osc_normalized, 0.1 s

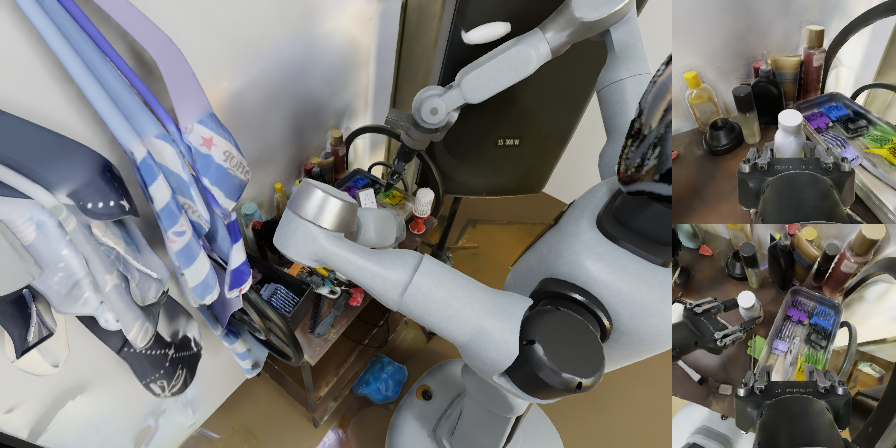R 517 -155 133, 27 8 -96, 42 -91 5, 46. L 592 -44 60, 74 -34 -57, -42 -91 0, 43. Camera 61 533 917, 45 -46 -77, -72 -69 0

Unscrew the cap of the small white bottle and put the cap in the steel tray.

[0.000, 0.000, 0.000, 0.000, 0.000, 0.000, 0.09, -0.005, 0.004, 0.011, 0.000, 0.000, 0.000, 0.50]
